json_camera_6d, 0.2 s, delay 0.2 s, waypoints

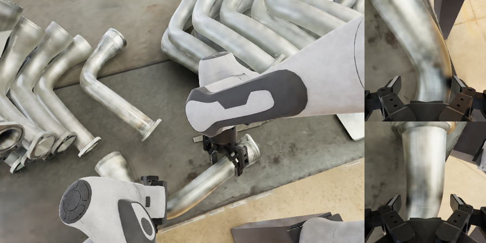R 128 134 686, 16 86 48, 66 26 -70, 81. L -63 236 667, 34 33 88, 2 93 -35, 81. Camera 762, 1 -43 -90
{"right": {"position": [0.128, 0.134, 0.686], "rotation": [0.732, -0.433, 0.527, 0.662, 0.265, -0.701], "gripper": 0.081}, "left": {"position": [-0.063, 0.236, 0.667], "rotation": [0.940, -0.135, -0.312, 0.017, 0.935, -0.355], "gripper": 0.081}}

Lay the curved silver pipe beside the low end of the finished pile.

{"right": {"position": [0.129, 0.083, 0.671], "rotation": [0.753, -0.411, 0.514, 0.658, 0.464, -0.593], "gripper": 0.081}, "left": {"position": [-0.073, 0.234, 0.640], "rotation": [0.970, -0.207, -0.125, 0.153, 0.927, -0.343], "gripper": 0.081}}
